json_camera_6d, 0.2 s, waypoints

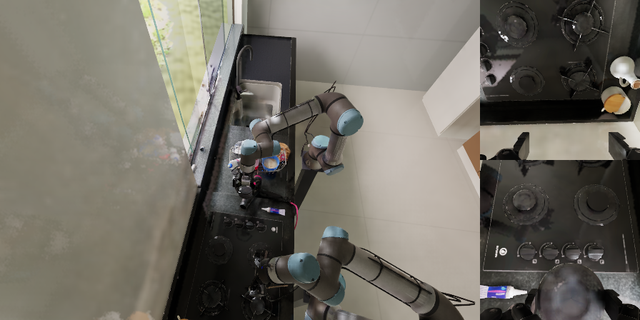R 30 176 1278, -4 78 63, -99 -12 8, 77. L 33 420 875, -48 42 77, -17 81 -56, 88. Camera 1640, 0 -57 -82
{"right": {"position": [0.030, 0.176, 1.278], "rotation": [-0.136, 0.616, -0.776, -0.990, -0.115, 0.082], "gripper": 0.077}, "left": {"position": [0.033, 0.420, 0.875], "rotation": [0.859, 0.399, 0.321, -0.171, 0.813, -0.556], "gripper": 0.088}}

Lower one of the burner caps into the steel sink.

{"right": {"position": [0.037, 0.165, 1.279], "rotation": [-0.135, 0.614, -0.778, -0.990, -0.117, 0.079], "gripper": 0.037}, "left": {"position": [0.033, 0.420, 0.875], "rotation": [0.859, 0.399, 0.321, -0.171, 0.813, -0.556], "gripper": 0.088}}
